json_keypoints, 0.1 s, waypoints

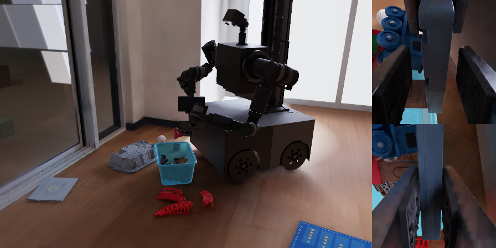R 296 -32 286, 7 14 -99, -95 31 -2, 11. L 306 -6 258, -26 -84 -48, -95 31 -2, 27. Camera 944 1683 950, -32 -88 -34, -94 34 0
{"right": {"points": [288.2, -49.6, 404.5, 310.7, -37.1, 286.3, 281.4, -27.5, 285.8]}, "left": {"points": [336.5, 94.1, 315.6, 283.2, 0.8, 257.2, 328.0, -13.6, 258.2]}}

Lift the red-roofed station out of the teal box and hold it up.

{"right": {"points": [286.7, -48.6, 403.3, 303.4, -34.2, 284.9, 284.4, -28.0, 284.7]}, "left": {"points": [335.6, 93.0, 314.1, 295.2, -4.3, 255.9, 314.3, -10.4, 256.3]}}
